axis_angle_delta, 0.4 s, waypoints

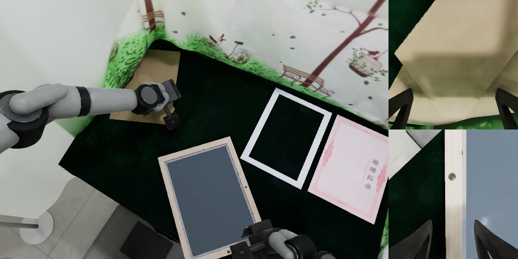R 290 -306 21, -30 29 -91, 68 73 1, 46. L 548 164 16, 20 34 -92, -87 50 0, 89. Camera 237 -164 871, 31 18 -94, 50 -86 0

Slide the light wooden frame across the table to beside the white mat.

right position: 0.0 0.2 -0.2; rotation: 0.95 -0.09 0.30 0.1; gripper: 4.6
left position: 0.4 0.0 0.0; rotation: -0.04 -1.00 -0.04 0.3
